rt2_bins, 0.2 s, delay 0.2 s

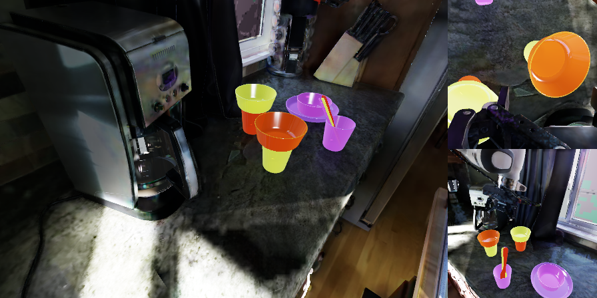R 508 32 230, -15 23 -96, -48 83 27, 89. Camera 258 540 422, 52 -60 -61, -75 -67 2

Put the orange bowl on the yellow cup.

1 128 128 128 128 128 128 0
